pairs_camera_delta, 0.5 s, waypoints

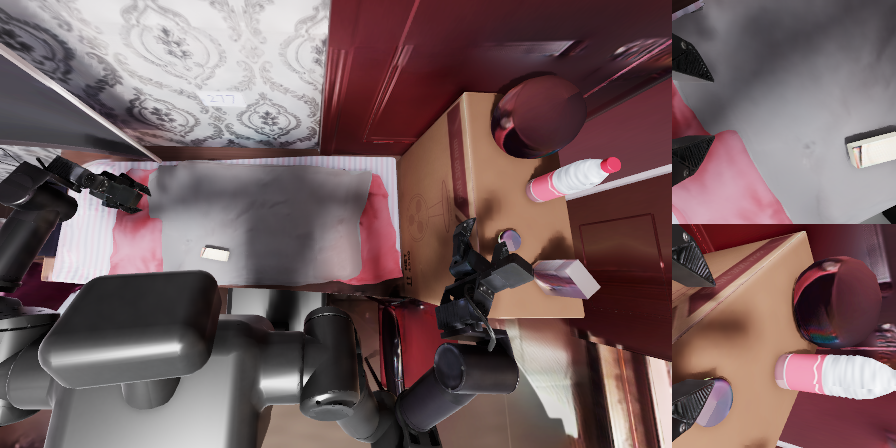R 361 17 679, 51 -61 61, 77 63 -2, 83. L -648 -77 940, 0 20 98, -41 89 -18, 49. Camera 1165, 8 -16 -98

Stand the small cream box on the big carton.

R: position x=-137 y=-36 z=+34 rotation rx=+1.9 ry=-6.3 rz=-25.0 grip=+1 | L: position x=+0 y=+0 z=+0 grip=+1
